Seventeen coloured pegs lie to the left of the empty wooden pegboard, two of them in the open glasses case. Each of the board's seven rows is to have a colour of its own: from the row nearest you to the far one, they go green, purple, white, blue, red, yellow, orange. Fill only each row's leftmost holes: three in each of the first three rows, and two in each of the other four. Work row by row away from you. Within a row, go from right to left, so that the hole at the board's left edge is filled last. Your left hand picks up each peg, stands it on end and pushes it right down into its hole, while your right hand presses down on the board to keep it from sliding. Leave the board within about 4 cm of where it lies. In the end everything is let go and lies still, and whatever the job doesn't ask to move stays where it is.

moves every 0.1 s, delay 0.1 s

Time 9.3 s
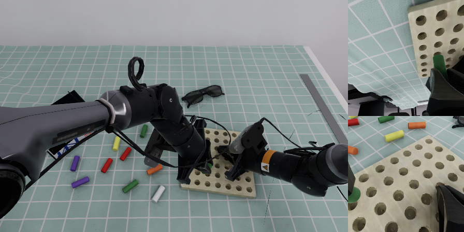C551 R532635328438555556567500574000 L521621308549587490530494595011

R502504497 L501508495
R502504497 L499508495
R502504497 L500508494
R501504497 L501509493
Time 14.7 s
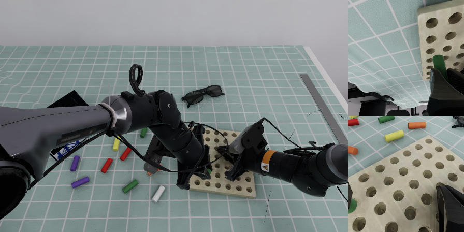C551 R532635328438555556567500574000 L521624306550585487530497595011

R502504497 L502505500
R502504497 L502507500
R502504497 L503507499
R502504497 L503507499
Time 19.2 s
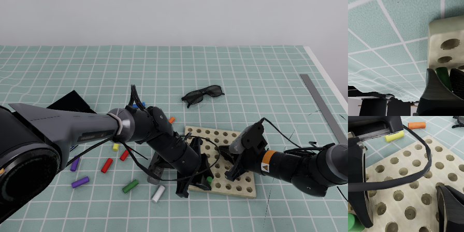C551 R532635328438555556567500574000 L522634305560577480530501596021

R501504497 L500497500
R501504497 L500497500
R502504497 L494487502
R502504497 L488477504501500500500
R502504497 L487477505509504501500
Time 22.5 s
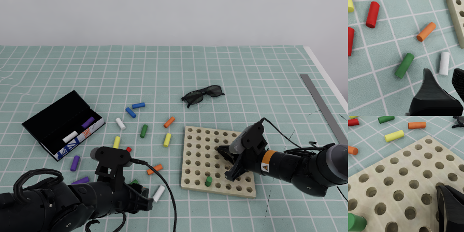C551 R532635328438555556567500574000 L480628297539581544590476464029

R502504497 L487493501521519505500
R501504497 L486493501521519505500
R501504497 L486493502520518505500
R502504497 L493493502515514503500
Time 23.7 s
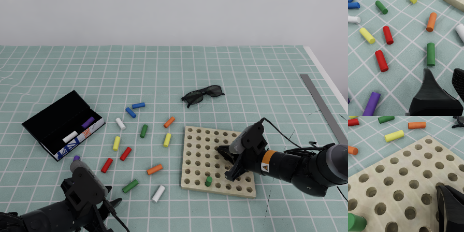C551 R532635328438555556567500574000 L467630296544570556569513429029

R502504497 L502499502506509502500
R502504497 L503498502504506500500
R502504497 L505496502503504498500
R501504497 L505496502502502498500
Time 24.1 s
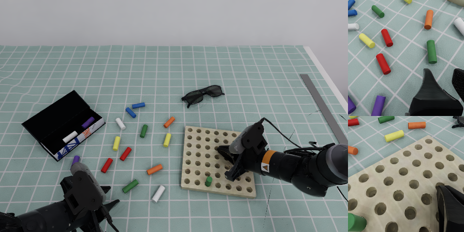C551 R532635328438555556567500574000 L466631295546570555564518425029

R502504497 L505496502502501498500
R502504497 L505496502502501498500
R501504497 L504496502
R502504497 L504497502
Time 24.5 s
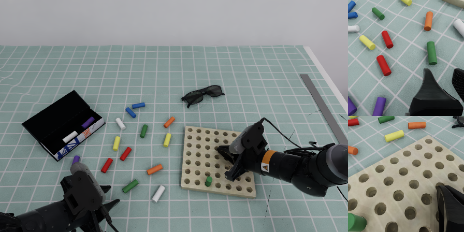C551 R532635328438555556567500574000 L467630296547569556563518425029

R502504497 L502499501
R501504497
R502504497
R502504497
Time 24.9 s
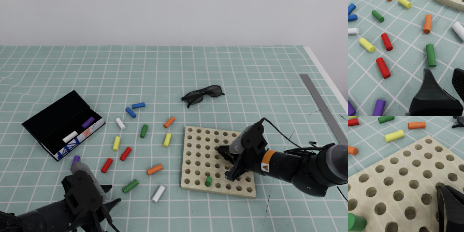C551 R532635328438555556567500574000 L467630296547568556564518425029

R501504497
R502504497 L507505508498500496500
R502504497 L514510516495501492500
R501504497 L517513521495500489500
R501504497 L516513522495500489500
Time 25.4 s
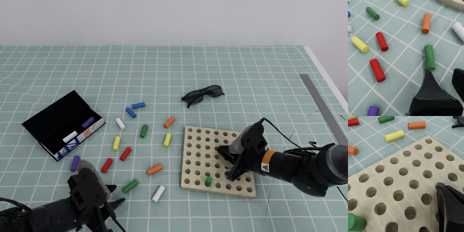C551 R532635328438555556567500574000 L471633299552568552564510424029

R502504497 L512512515496500491500
R501504497 L508510510496500493500
R501504497 L504506506498500496500
R501504497 L502502504
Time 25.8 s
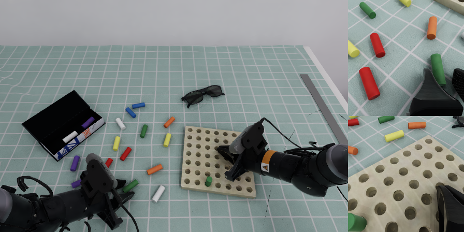C551 R532635328438555556567500574000 L474638302557566549565500424029

R502504497 L501500503
R502504497 L500499502
R502504497 L500498502501500499470
R501504497 L500498502501500499470
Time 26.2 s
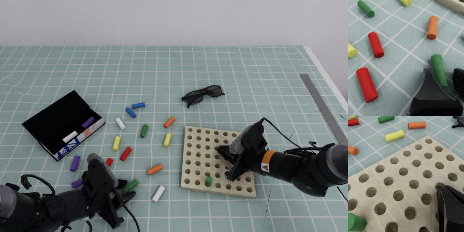C551 R532635328438555556567500574000 L474638303557566549565500424016

R501504497 L500499502500500500484
R501504497 L499500501500500500489
R502504497 L499500500500500500489
R502504497 L499501499500500500489
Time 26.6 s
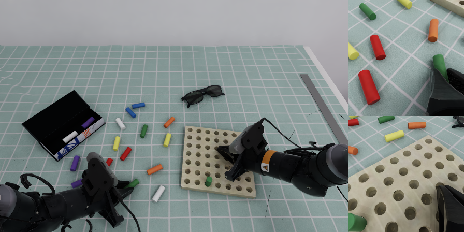C551 R532635328438555556567500574000 L474637303558565550565500424011

R501504497 L501492498499496500490
R501504497 L501483497499492499490
R502504497 L508479498494486497490
R502504497 L513482499489482495490
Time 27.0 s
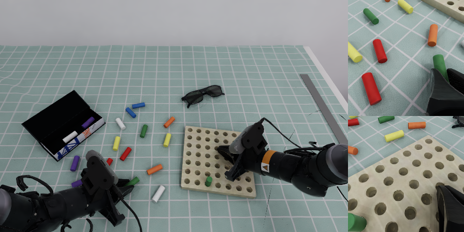C551 R532635328438555556567500574000 L475633303556565552569499427011

R502504497 L517486501484479493490
R501504497 L518487504483479492490
R502504497 L518488504483479491490
R501504497 L518489503483479491490
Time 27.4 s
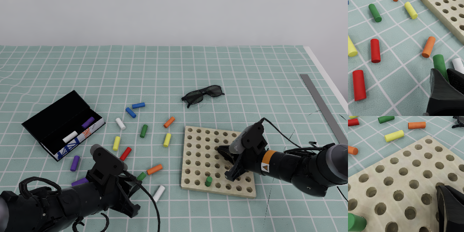C551 R532635328438555556567500574000 L481629304549570552582483445011

R501504497 L518489503483479491490
R502504497 L518490502483480491490
R502504497 L517490501483480491490
R501504497 L517491501482481492490
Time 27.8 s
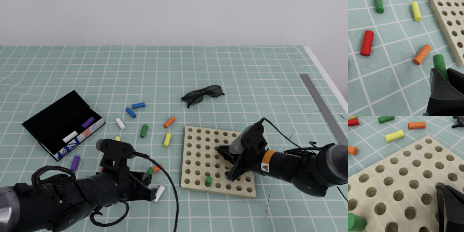C551 R532635328438555556567500574000 L487627306545574550589468468011

R501504497 L517492500482481492490
R502504497 L517493499482481492490
R502504497 L516496498481481492490
R501504497 L516497498481481493490
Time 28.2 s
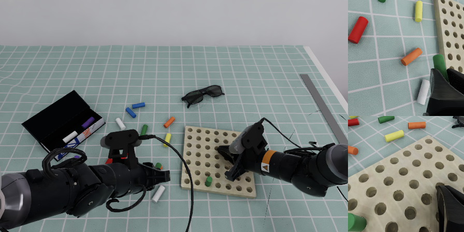C551 R532635328438555556567500574000 L492624307542579545590456494011

R501504497 L516497498481482493490
R501504497 L516497498480482493490
R502504497 L516497497480482493490
R502504497 L516497496480482493490
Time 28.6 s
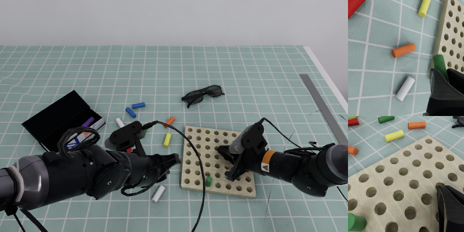C551 R532635328438555556567500574000 L497623308540584537584451521011

R501504497 L516497496480482493490
R501504497 L516497496480483493490
R502504497 L516497496479483494490
R502504497 L515497496479483494490
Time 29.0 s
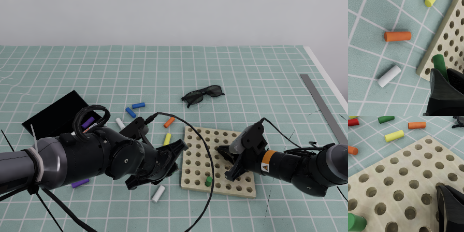C551 R532635328438555556567500574000 L502621308540587528574451546011

R502504497 L514497496479483494490
R501504497 L513497497479483494490
R501504497 L513497497478483494490
R502504497 L514497497478484494490
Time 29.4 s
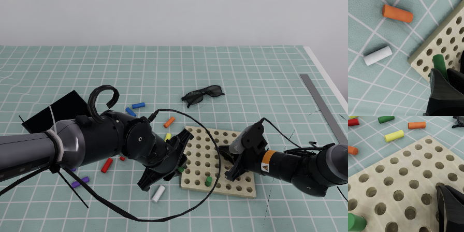C551 R532635328438555556567500574000 L506621308541590517561459568011

R501504497 L514498496477484495490
R501504497 L513498496477485495490
R502504497 L512499495477485495490
R502504497 L512499495477485495490
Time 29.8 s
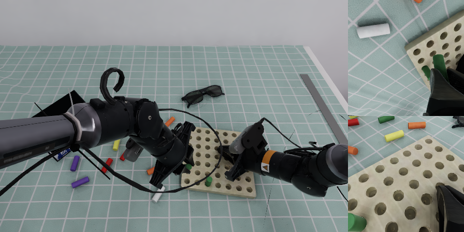C551 R532635328438555556567500574000 L510621309544590504546474585011

R501504497 L512500494476486496490
R501504497 L511501494475486497490
R502504497 L507500493482491498490
R502504497 L504499494489495498490
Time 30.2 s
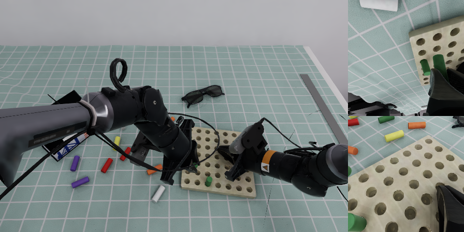C551 R532635328438555556567500574000 L513622309547588491531493595011

R501504497 L503498494495499499490
R502504497 L503499495497500499490
R502504497 L504502495
R501504497 L505505494
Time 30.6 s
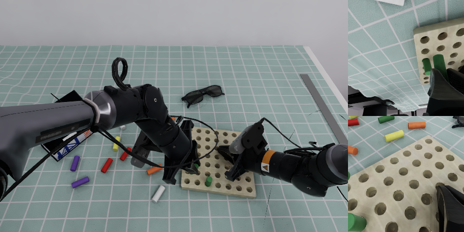C551 R532635328438555556567500574000 L513622308548587490530495595011

R501504497 L506506494
R502504497 L505504494
R502504497 L506505493
R501504497 L506507491
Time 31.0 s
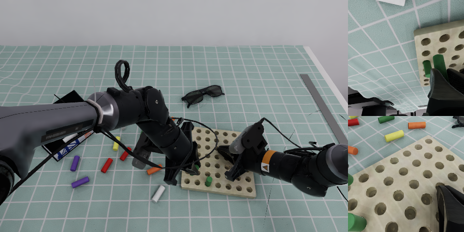C551 R532635328438555556567500574000 L514624309548587489529496596011

R501504497 L507508490
R502504497 L506508491
R502504497 L505505492
R501504497 L504503493
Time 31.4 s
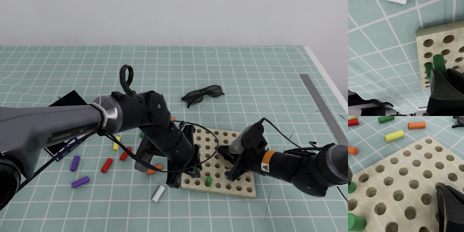C551 R532635328438555556567500574000 L515626308548587489529496596011

R502504497 L503501493
R502504497 L503500492
R501504497 L503500492
R501504497 L503500492
R502504497 L503500494
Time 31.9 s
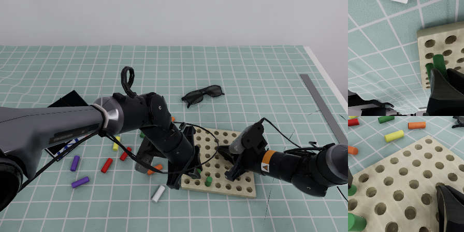C551 R532635328438555556567500574000 L515626307548587488529497596011

R501504497 L502499496
R501504497 L500499498
R502504497
R502504497
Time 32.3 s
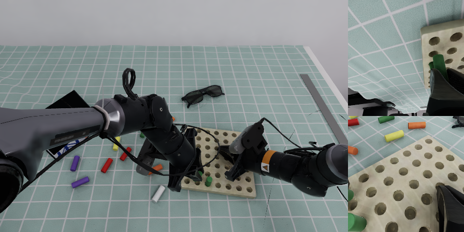C551 R532635328438555556567500574000 L516627306548587487530497595011

R501504497
R501504497
R502504497 L501502500
R502504497 L501504499499500500490
R501504497 L502506499
R501504497 L502507499
R502504497 L502508499500500502490
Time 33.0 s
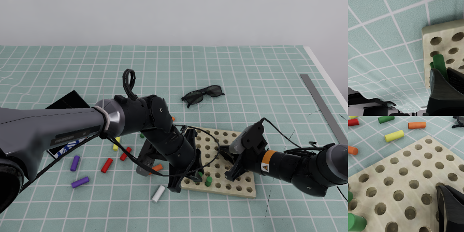C551 R532635328438555556567500574000 L516627306549586487530498595012

R502504497 L502508500
R501504497 L501508499
R501504497 L499508500
R502504497 L499508499499500502490
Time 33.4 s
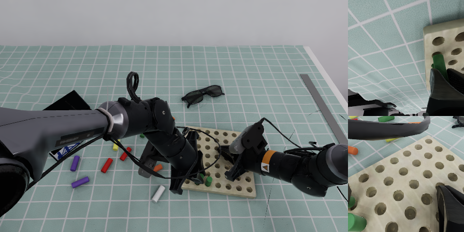C551 R532635328438555556567500574000 L517628305548587487530497595012

R502504497 L499508498
R501504497 L499508497498501502490
R501504497 L499508498
R501504497 L498509498
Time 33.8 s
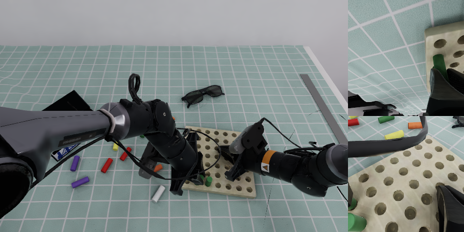C551 R532635328438555556567500574000 L517629305548587486530498595012

R502504497 L498510499498500500490
R502504497 L498511500497499494490
R501504497 L496511500495499489490
R501504497 L496508502494499488490
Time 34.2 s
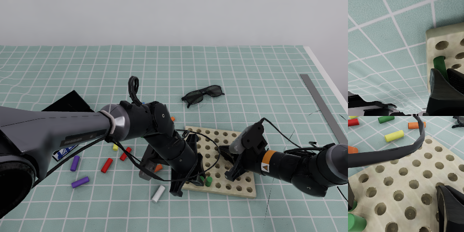C551 R532635328438555556567500574000 L517631305553584485530498595012

R501504497 L497504504493499489490
R501504497 L498502503495500493490
R501504497 L498502501496500496490
R502504497 L498502500
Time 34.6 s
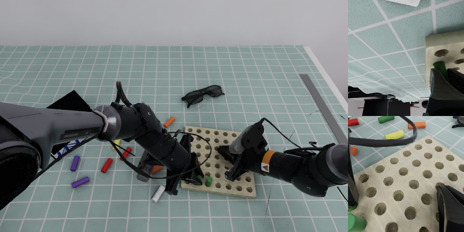C551 R532635328438555556567500574000 L517632306561578482529499596012

R501504497 L498503500
R501504498 L497503500
R501504497 L497503500
R501504497 L498502500
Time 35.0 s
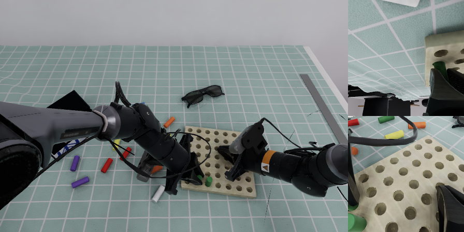C551 R532635328438555556567500574000 L516632306561577482529500596012

R501504497 L498501500
R501504497
R501504497
R502504498 L500501500500500501514
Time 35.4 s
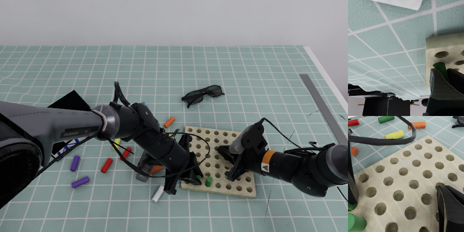C551 R532635328438555556567500574000 L516632306561577481529500596012

R501504497 L500501500500500501510
R501504497 L500501500500500500507
R501504497
R501504497
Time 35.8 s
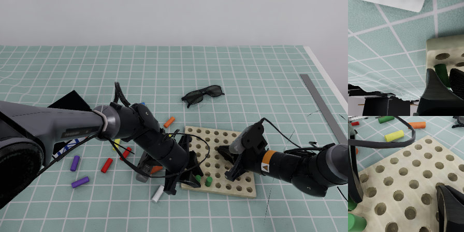C551 R532635328438555556567500574000 L516632306561577481529501596021

R502504497
R502504497 L494489502
R501504498 L488479504
R501504497 L485478506509503500500
R502504498 L486481507517505500500
R501504497 L486488508523507501500
R501504497 L486492511525508501500
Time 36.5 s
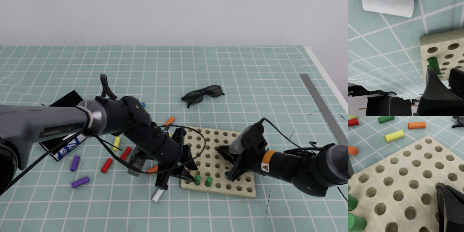C551 R532635328438555556567500574000 L511627308560579488532490594021

R501504497 L485494513526508502509
R501504498 L485495513527508503509
R501504497 L485496514527508504505
R502504497 L485496515527509505500
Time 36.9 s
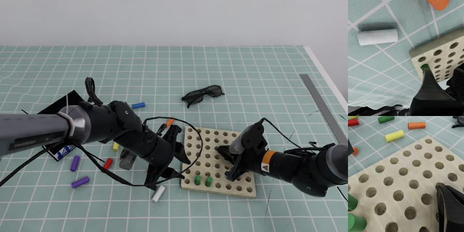C551 R532635328438555556567500574000 L506626311557582504540467586029

R501504497 L485495515526509506500
R501504498 L485495514526510507500
R501504497 L485496514525510508500
R501504497 L486496514525511509500
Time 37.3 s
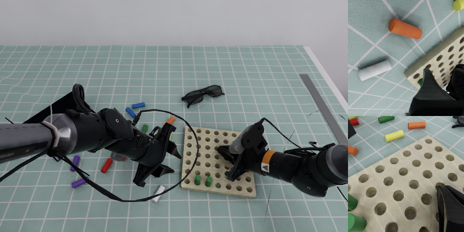C551 R532635328438555556567500574000 L500626315552583520551451571029

R501504497 L486496514525511510500
R502504497 L486496514525511510500
R501504497 L485496514524511511500
R501504498 L485496515524511512500
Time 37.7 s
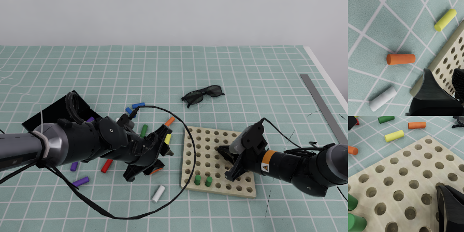C551 R532635328438555556567500574000 L495627319546582534564443551029

R502504497 L486495515523510513500
R502504497 L486495515522510513500
R502504497 L486495515521509514500
R501504498 L486496515522511515500
